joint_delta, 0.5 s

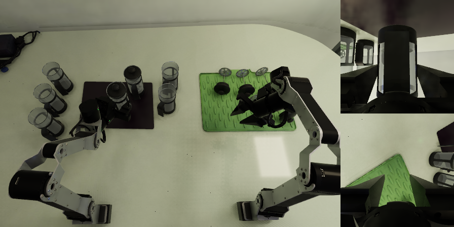R joints -8 97 72 -65 -32 18, 306 -238 155, 5 52 -85, 43 76 49, 47. L joints -5 98 33 38 15 7, 416 207 114, 84 -34 -43, 37 93 0, 69. Camera -4 6 867, 42 0 -91, -2 -100 -1

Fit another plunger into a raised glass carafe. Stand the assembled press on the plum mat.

R263491375686520091501 L647679717458516507459
